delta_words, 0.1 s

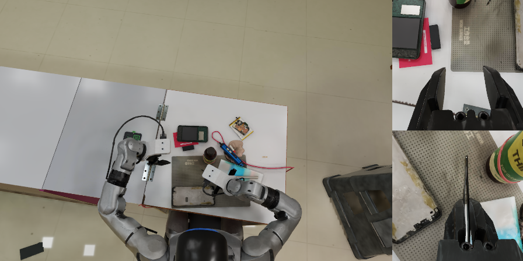R 86 974 180, -43 81 39, 49 -16 86, 7. L -88 926 247, 66 75 4, 8 -1 -100, 43. Camera 1017, 2 94 35, 100 -2 0

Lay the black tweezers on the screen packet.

R right 28 up 8 away 7 tipaway 2 ccw 9 close 7 L right 0 tipaway 0 open 1
